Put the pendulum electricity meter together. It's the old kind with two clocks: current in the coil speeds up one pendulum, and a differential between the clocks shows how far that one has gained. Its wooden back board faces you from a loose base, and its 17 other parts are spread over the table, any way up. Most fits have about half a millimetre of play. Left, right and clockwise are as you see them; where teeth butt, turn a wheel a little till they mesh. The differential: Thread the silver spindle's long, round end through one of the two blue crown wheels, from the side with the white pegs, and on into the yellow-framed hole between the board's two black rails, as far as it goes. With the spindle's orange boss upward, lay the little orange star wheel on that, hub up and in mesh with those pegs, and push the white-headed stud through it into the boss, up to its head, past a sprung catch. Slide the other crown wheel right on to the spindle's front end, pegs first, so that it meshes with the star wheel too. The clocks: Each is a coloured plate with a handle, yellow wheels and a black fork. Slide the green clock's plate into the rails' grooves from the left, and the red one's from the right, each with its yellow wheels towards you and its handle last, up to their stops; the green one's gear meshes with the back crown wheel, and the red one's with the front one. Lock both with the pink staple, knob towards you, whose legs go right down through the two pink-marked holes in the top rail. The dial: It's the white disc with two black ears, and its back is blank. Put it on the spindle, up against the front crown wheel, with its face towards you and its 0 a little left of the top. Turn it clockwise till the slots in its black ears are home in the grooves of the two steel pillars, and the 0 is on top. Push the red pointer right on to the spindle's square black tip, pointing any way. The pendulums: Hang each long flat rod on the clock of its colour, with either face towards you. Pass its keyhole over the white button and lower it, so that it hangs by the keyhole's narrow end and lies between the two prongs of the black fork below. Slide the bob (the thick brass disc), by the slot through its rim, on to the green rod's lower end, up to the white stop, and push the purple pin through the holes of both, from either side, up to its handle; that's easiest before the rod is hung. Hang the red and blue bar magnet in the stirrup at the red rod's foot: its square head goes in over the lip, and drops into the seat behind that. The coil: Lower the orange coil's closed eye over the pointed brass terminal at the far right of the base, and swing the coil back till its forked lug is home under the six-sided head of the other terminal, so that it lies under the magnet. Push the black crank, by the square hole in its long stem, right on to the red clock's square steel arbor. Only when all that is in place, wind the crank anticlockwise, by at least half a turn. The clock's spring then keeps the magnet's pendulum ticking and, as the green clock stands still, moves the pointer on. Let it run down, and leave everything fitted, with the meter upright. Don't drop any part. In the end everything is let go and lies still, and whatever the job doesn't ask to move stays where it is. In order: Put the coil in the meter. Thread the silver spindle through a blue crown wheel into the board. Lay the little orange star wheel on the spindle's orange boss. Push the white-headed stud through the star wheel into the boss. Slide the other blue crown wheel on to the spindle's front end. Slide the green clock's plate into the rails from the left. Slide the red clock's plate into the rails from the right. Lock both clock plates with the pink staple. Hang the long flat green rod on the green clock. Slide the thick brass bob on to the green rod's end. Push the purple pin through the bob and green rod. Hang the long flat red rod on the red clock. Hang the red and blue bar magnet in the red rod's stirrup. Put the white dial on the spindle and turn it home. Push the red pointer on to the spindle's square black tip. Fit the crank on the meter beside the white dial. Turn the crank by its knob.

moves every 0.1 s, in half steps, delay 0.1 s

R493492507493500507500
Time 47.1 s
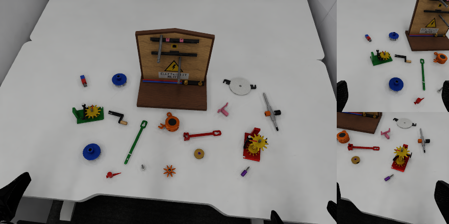C560 R559620260491557582599498513100 L424613277528548584596487476100

R485484514485500514500
R470470535469502526500
R457458553458504537500
R449456582447510548500
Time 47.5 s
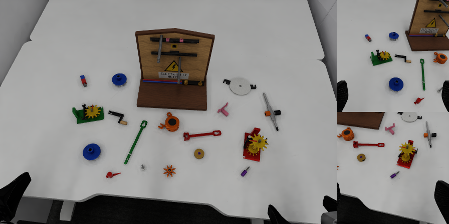C560 R557618263486565575599507512100 L424613277528548584596487476100

R445460603442518555500
R443476623436526557500
R442488633434532559500
R438512637434536555462
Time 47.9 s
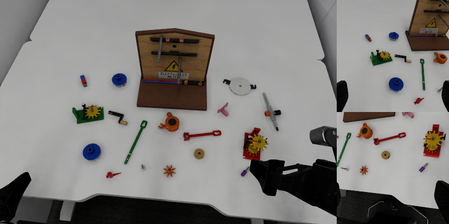C560 R548612280471581551593536495100 L424613277528548584596487476100

R438528637431540554462
R438552631431544548476
R437566626432544542495
R436582614433544535500
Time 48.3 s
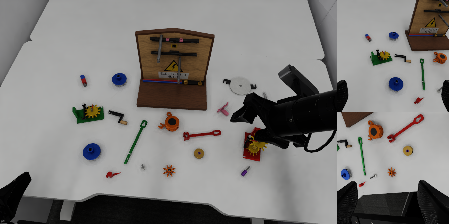C560 R539619303457586525575550457063 L424613277528548584596487476100

R437590607435544531500
R438604593435544527500
R437612583434542525500
R435620571438540521500
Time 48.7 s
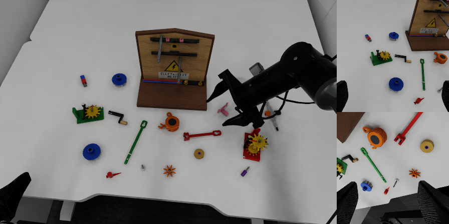C560 R529636321447585505552538424063 L424613277528548584596487476100

R434624561439538517500
R435618545445534512500
R435610535451532509500
R434584523463524508500
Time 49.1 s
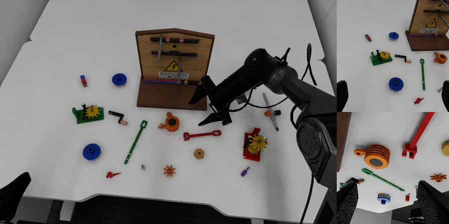C560 R519658331441580490533512406063 L424613277528548584596487476100

R434564519474518505500
R441536514486510503500
R449518512494506503500
R469504507
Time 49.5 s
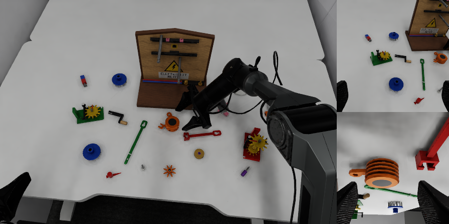C560 R509670333438577484525499403063 L424613277528548584596487476100

R483500506
R492498505
R496498504
R496498504
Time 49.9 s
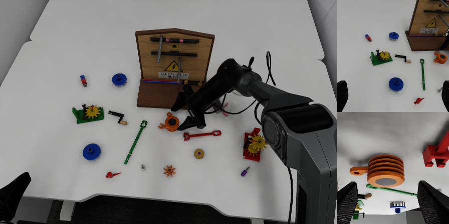C560 R507670333438577484524499403063 L424613277528548584596487476100

R496498504
R498498502
hold
hold
hold
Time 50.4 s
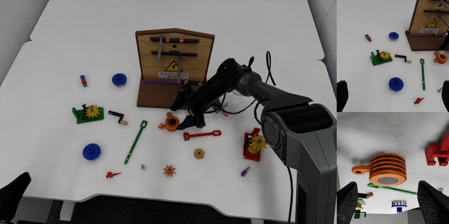C560 R506670334438576484523499403063 L424613277528548584596487476100

R494508499
R488512497
R483516496502500500500
R485514496
R487514495
R491516493
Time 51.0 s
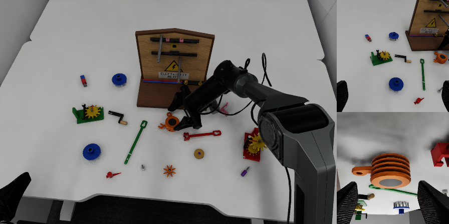C560 R504671334437577486522500403063 L424613277528548584596487476100

R491518491
R489520489
R493516491
R497510492
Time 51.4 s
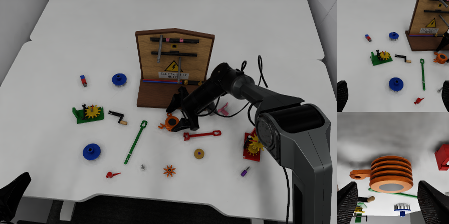C560 R502673333437577486522500402063 L424613277528548584596487476100

R499506494
R501504494
R501504494
R501506494
R499504494
R500502496
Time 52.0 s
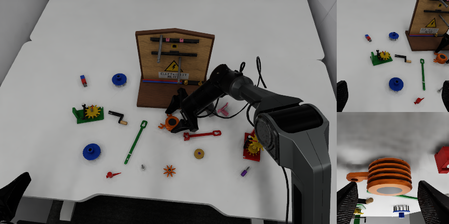C560 R502674333437577485522499403063 L424613277528548584596487476100

hold
hold
hold
hold
R500500500500500500460
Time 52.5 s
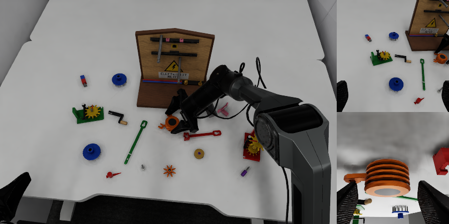C560 R502675332438577485523499403063 L424613277528548584596487476100

R500500500500500500460
R500500500500500500460
R500500500500500500460
R500500500500500500460
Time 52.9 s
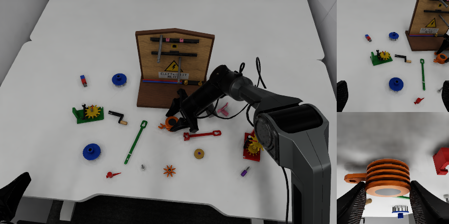C560 R502675332438577485523499403045 L424613277528548584596487476100

R500500500500500500460
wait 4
R512484501
R522466502
R536448500502502500490
R546430499
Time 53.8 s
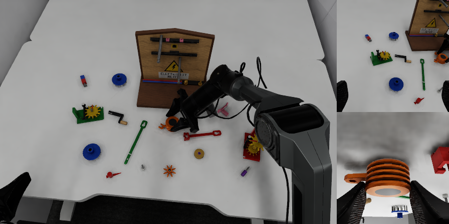C560 R503673332438577485523499403045 L424613277528548584596487476100

R556416496
R559408490500504500490
R542406475492518499490
R520406464486532498490
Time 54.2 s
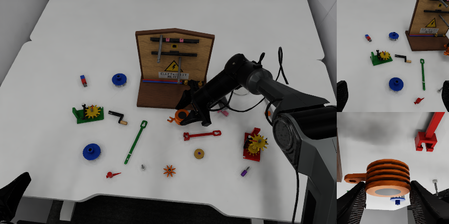C560 R510661332437577487521501402045 L424613277528548584596487476100

R510436501488556499490
R509466543496576498490
R522496592504586500490
R535508623508590501490
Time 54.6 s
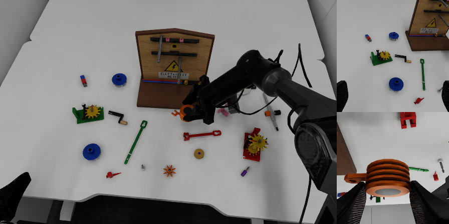C560 R513653332437578501492495400045 L424613277528548584596487476100

R542514626510568503490
R543522620506550503490
R539526600506528503490
R535524585504516502490
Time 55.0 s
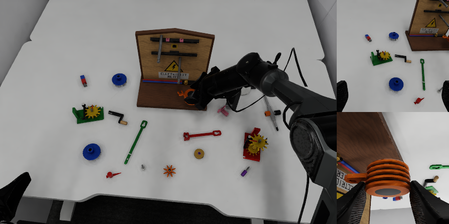C560 R518658350443578525458499409045 L424613277528548584596487476100

R529518565504508502490
R524514554502504502490
R520510540
R518506532
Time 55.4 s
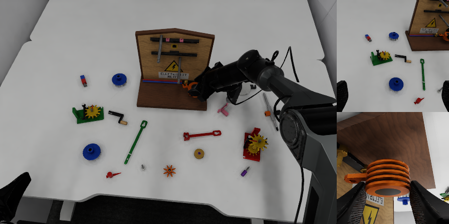C560 R521664360444577529454500411045 L424613277528548584596487476100

R515500523
R512492515
R509488509
R509486507
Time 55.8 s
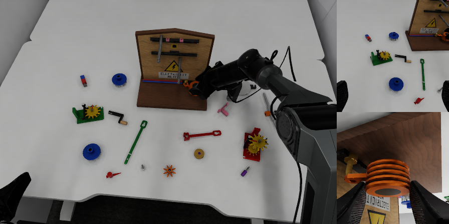C560 R523666362443577528454499411045 L424613277528548584596487476100

R507486507
R509486507
R507488505
R504492504
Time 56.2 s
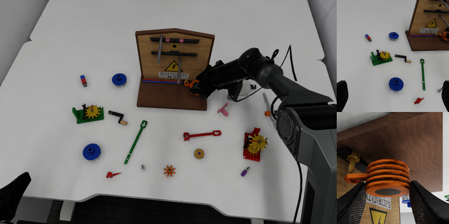C560 R523666363443577529454499411045 L424613277528548584596487476100

R502494502
R500494502
R500494500
R500496500
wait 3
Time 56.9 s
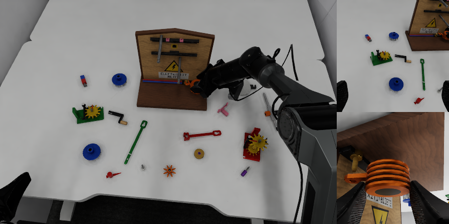C560 R524665363443577529454500411045 L424613277528548584596487476100

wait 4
R500508500
R502514498500502502490
R502512500
R502510500
R500506502
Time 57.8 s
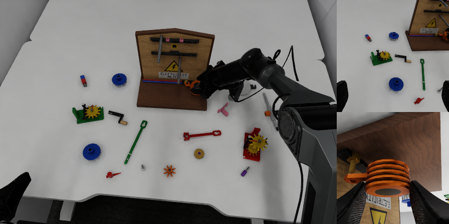C560 R524666362443577528454499411045 L424613277528548584596487476100

R500506502
R500506502
R500504504
R500504502
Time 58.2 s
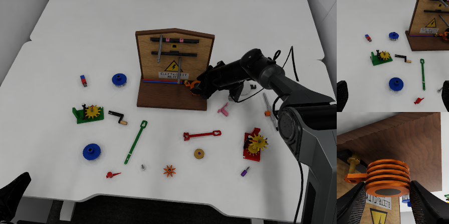C560 R524666362443577529454499411045 L424613277528548584596487476100

hold
hold
hold
hold
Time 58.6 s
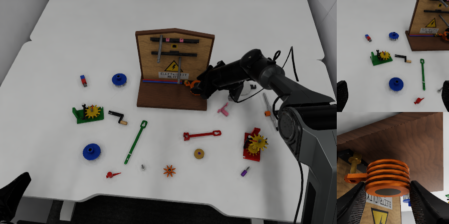C560 R524666363443577530453499412045 L424613277528548584596487476100

hold
R500504500
hold
hold
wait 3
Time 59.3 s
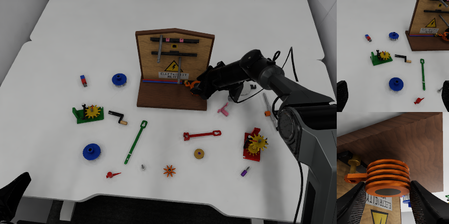C560 R524666363443577529453499412045 L424613277528548584596487476100

hold
hold
R500500502
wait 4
R498500504
R498500504
hold
hold
R500496500
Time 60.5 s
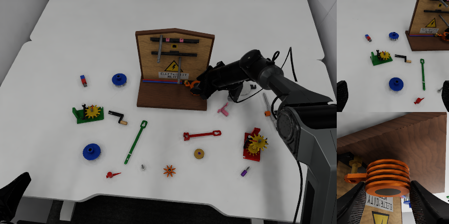C560 R524667363443577529453499412045 L424613277528548584596487476100

R500496500
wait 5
R500502502
R500508502
R500512502
R502514500
R502514500
R502512500
R502512500
R502512500
R502512500
R500512500
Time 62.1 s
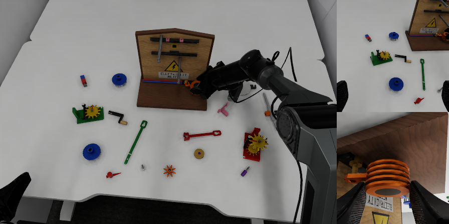C560 R524667363443577529454499411045 L424613277528548584596487476100

R502510500
R502510500
R502510500
R502508500
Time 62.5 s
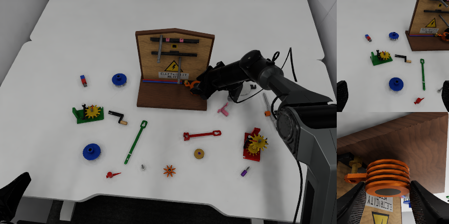C560 R524667363442576529454499411045 L424613277528548584596487476100

R500508500
R502508500
R502508500
R500506500
R500496500
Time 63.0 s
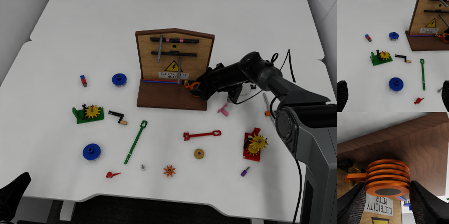C560 R524670363443577529453499412045 L424613277528548584596487476100

R500486500
R500486500
R500486500
R496492502500506500490
R490496505500514500490
R490500505500514500490
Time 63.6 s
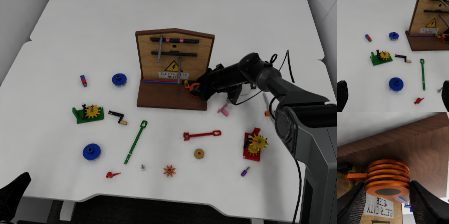C560 R524670363443577530452498412045 L424613277528548584596487476100

R490500505502520500490
R489500507500528500490
R489498509500530502490
R491498509500530502490
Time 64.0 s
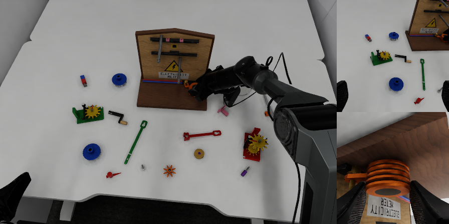C560 R523670364448577536442499419045 L424613277528548584596487476100

R491498507500524502490
R493496507500522502490
R493496507500520502490
R493496507500520502490
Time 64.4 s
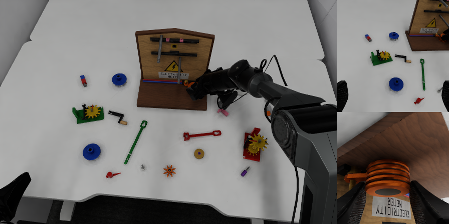C560 R522671365453577543431499427045 L424613277528548584596487476100

R493498507502518500490
R494498505502514500490
R494496505502514500490
R494496505502514500490
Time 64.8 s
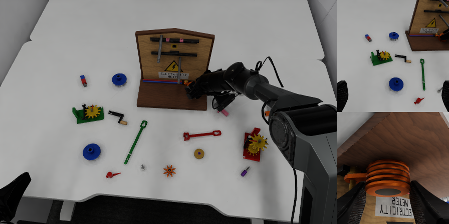C560 R521671366458577547425499434045 L424613277528548584596487476100

R496496504502510500490
R496496504500508500490
R496496504498508502490
R496496504498508504490
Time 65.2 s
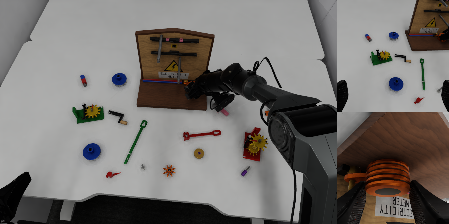C560 R521671366460578549424501436045 L424613277528548584596487476100

R496496504498508504490
R496496504498506504490
R498496504498508504490
R500496504500506504490
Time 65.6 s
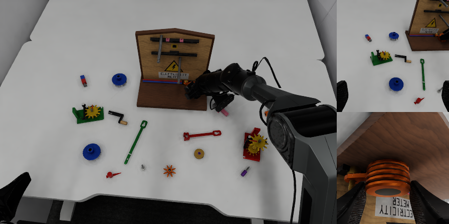C560 R521671366461578548423501436045 L424613277528548584596487476100

R500498504500506504490
R500498504500506504490
R498498504500506504490
R500498504500506504490
